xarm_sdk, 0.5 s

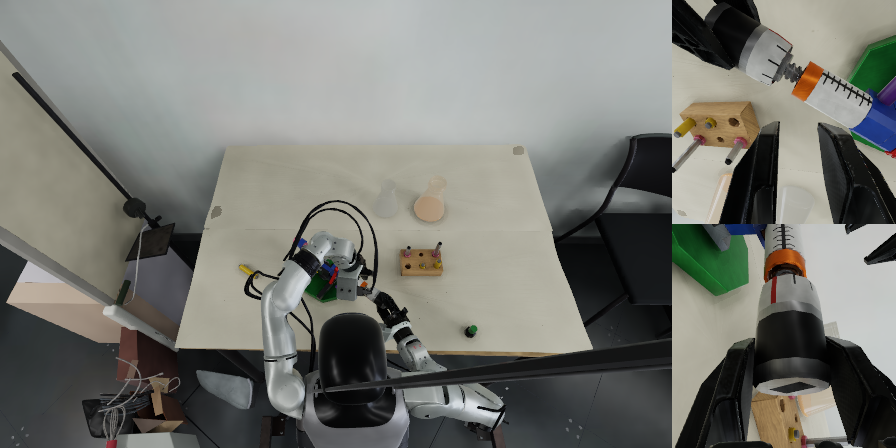R 251 -91 103, 91 39 -15, 27 -26 93, 38. L 296 -36 162, 7 -27 -96, 25 94 -25, 21. Camera -96 17 1053, 53 1 -85, -3 -100 -3
right.set_servo_cartesian([250.6, -90.5, 102.8, 99.5, -19.9, 110.1])
right.set_gripper_position(387)
left.set_servo_cartesian([295.8, -36.1, 162.2, -165.6, 7.4, 167.0])
left.set_gripper_position(216)

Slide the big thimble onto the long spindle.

right.set_servo_cartesian([258.0, -81.6, 101.3, 99.7, -19.5, 110.1])
right.set_gripper_position(0)
left.set_servo_cartesian([296.0, -36.1, 162.3, -165.6, 7.5, 167.0])
left.set_gripper_position(232)
